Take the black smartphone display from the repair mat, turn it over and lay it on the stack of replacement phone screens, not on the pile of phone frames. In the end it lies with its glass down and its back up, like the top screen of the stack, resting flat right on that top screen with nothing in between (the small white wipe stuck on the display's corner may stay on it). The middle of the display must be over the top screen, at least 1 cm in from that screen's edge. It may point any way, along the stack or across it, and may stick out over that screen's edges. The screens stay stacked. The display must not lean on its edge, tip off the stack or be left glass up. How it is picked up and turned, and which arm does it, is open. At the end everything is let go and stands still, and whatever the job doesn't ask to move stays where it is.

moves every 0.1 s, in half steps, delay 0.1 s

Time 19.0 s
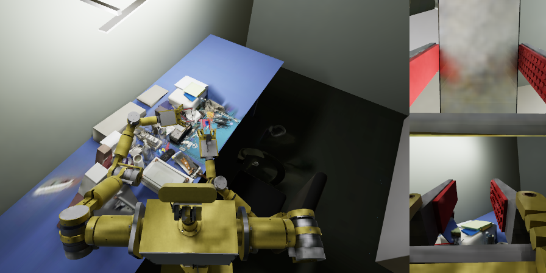C555 R501745447492474596599511511034e564793318 L485766474593520532489434575071e391754371

L518550442553534542490e493500501
L514554438555538543490e493500501
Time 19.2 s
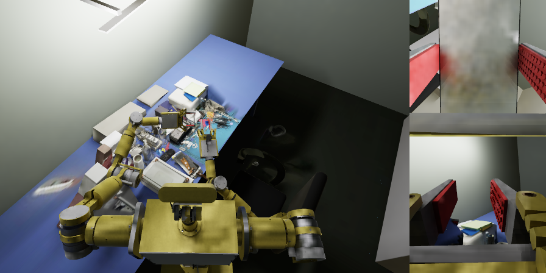C555 R501745447492474596599511511034e564793318 L487771468592529526508421561071e391754372

L508558435556542546490e493502501
L504562435556546546490e493502501
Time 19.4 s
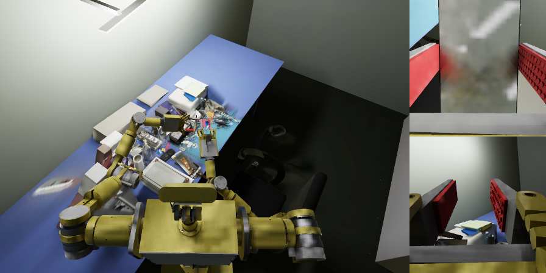C555 R501745447492474596599511511034e564793318 L488777461590540519530413540071e390754372

L499564436557548544490e493504501
L493566435557552542490e492506498
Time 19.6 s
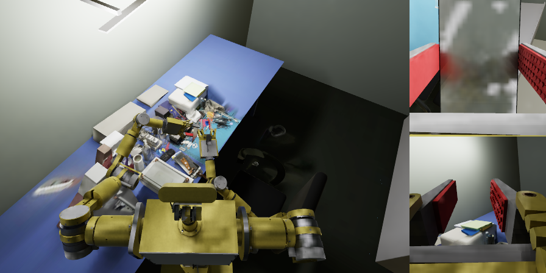C555 R501745447492474596599511511034e564793318 L489784454585552514550414513071e389754372

L486568436555556543490e493504501
L480566440549556541490e495500502
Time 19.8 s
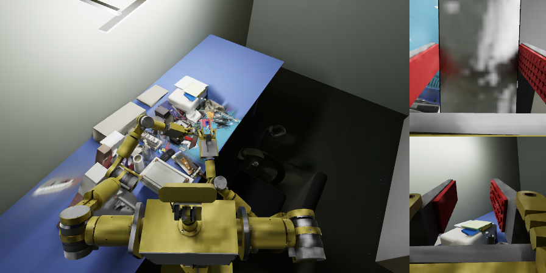C555 R501745447492474596599511511034e564793318 L487792447577563509563424484071e389755372

L476560442548558538490e496502500
L474556448545558536490e497502501
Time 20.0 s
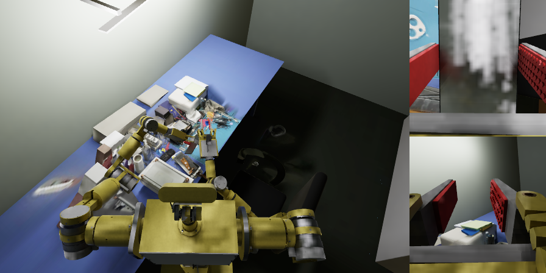C555 R501745447492474596599511511034e564793318 L485798441569572506567440456071e388755372

L472552452539558536490e499500502
L469546457536554532490e499500502
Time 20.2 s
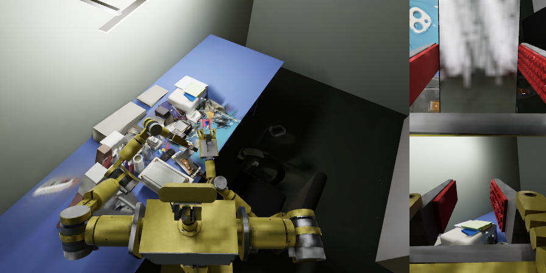C555 R501745447492474596599511511034e564793318 L482805435559580504562458433071e388755372

L471540462533552529490e496504500
L471538467528548526490e497502501
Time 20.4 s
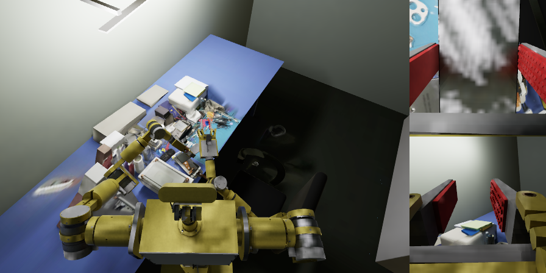C555 R501745447492474596599511511034e564793318 L479809431550586504550475417071e387755372

L473530472522542524490e500500500
L478524476518536519490e500502500
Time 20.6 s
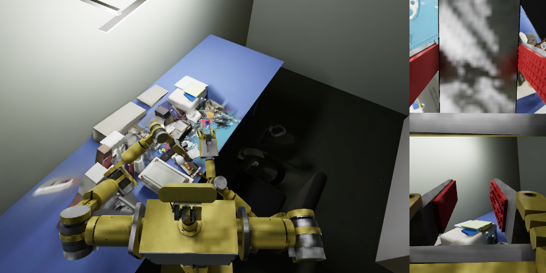C555 R501745447492474596599511511034e564793318 L476813428543590505536488408071e387756372

L484516482513528515490e500502500
L487512485510520511490e498500499
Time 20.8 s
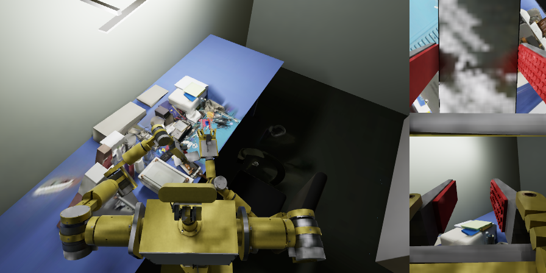C555 R501745447492474596599511511034e564793318 L473815425537593505525495403071e387756372

L493506492506512505490e498502499
L496504498e500500500
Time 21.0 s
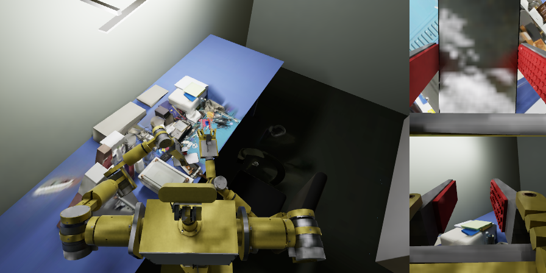C555 R501745447492474596599511511034e564793318 L472816424534594506519499402071e387756372

L500502500
hold
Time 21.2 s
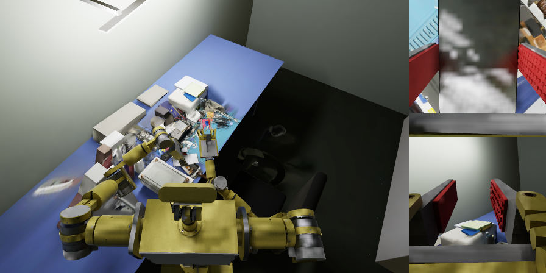C555 R501745447492474596599511511034e564793318 L472816424534594506518500402071e387756372

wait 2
L500508500
L500516500
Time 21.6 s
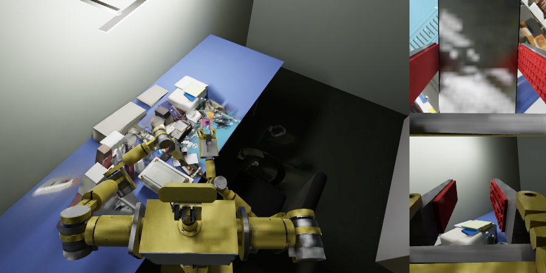C555 R501745447492474596599511511034e564793318 L472817424534594506518500402071e387756372

L500512500
L498512499
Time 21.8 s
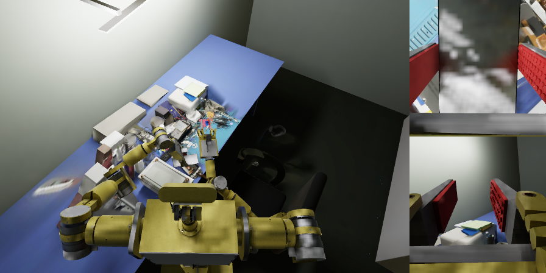C555 R501745447492474596599511511034e564793318 L472818424534594506518500402071e387757372

L500516500500498500490
L501514498
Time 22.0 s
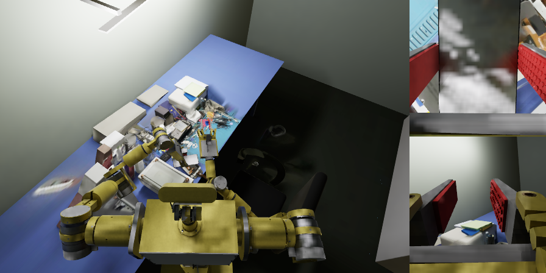C555 R501745447492474596599511511034e564793318 L472819424534594506518500402071e387757371

L501512498
L500512500
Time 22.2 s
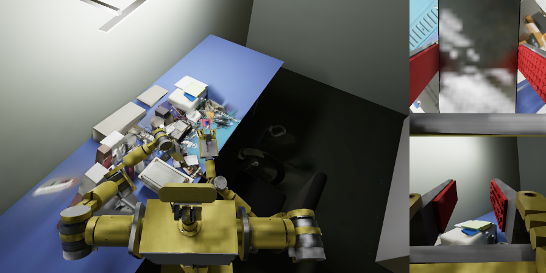C555 R501745447492474596599511511034e564793318 L472821424534594506518500402071e387758371

L498510499e506512492
L498508499e506512492
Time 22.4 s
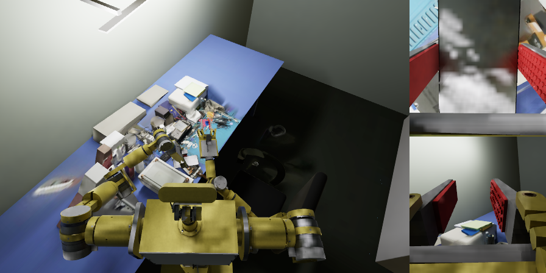C555 R501745447492474596599511511034e564793318 L472822424534594506519500402071e387759371

L501504498500500500514
L500502500500500500513
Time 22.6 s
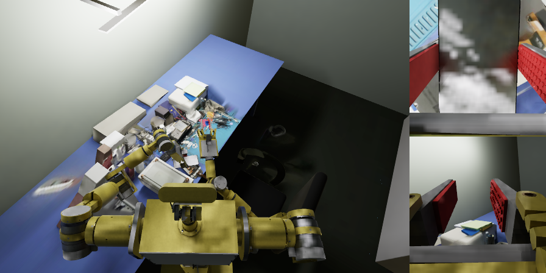C555 R501745447492474596599511511034e564793318 L472822424534594507519500402071e387760370

L500502500500500500512
L500500500500500500506
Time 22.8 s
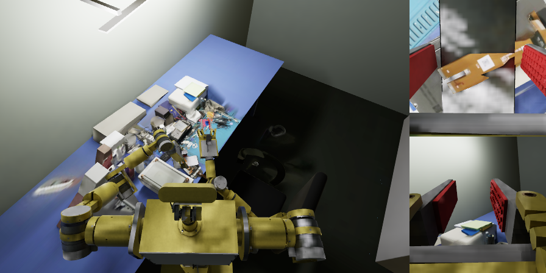C555 R501745447492474596599511511034e564793318 L472823424534594506519500402079e387760370

hold
hold
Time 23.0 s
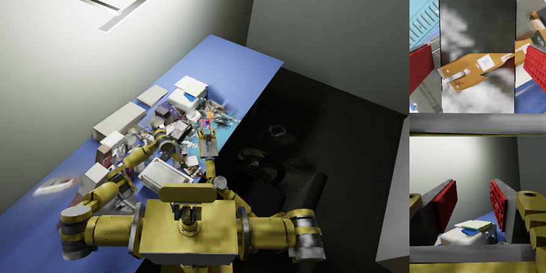C555 R501745447492474596599511511034e564793318 L472823424534594506519500402081e387760370

hold
L500492500
L500484500
L500478500
